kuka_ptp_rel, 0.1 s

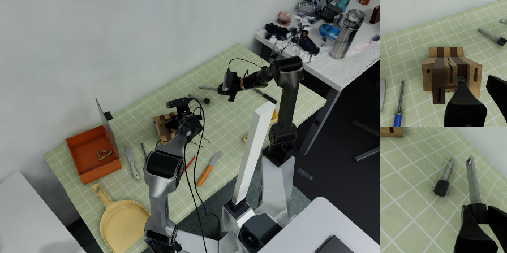R joints -25 103 -40 -79 -36 14, 389 -340 71, 71 29 -65, 61 -71 36, 28. L joints -60 99 -66 51 32 -73, 313 -34 161, 65 -28 -71, -39 -92 0, 36. Camera -321 443 1147, 47 -39 -79, -64 -77 0

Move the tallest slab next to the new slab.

R: GRIP(16.4)
L: PTP_REL {A1 0.87, A2 -0.50, A3 1.34, A4 0.57, A5 -0.92, A6 -0.17}
L: GRIP(36.6)
